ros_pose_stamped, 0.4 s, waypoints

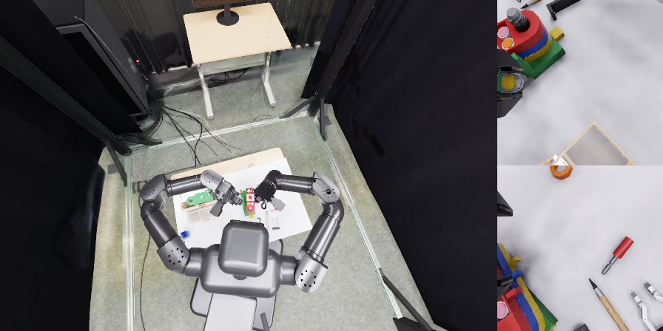R 366 -78 127, 19 3 -98, -84 52 -15, 58. L 310 71 134, -6 -24 -97, 43 87 -25, 20. Camera 66 -6 1294, 38 2 -92, 8 -100 2
right_pose: {position: {x: 0.3655, y: -0.0783, z: 0.1271}, orientation: {x: -0.487, y: 0.868, z: -0.034, w: 0.090}}
right_gripper: {position: 0.0584}
left_pose: {position: {x: 0.3096, y: 0.0715, z: 0.1335}, orientation: {x: -0.225, y: -0.966, z: 0.127, w: 0.003}}
left_gripper: {position: 0.0195}

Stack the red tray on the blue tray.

right_pose: {position: {x: 0.4088, y: -0.1077, z: 0.1135}, orientation: {x: -0.599, y: 0.799, z: -0.029, w: 0.054}}
right_gripper: {position: 0.0577}
left_pose: {position: {x: 0.3311, y: 0.0281, z: 0.1428}, orientation: {x: -0.357, y: -0.930, z: 0.087, w: -0.022}}
left_gripper: {position: 0.0125}
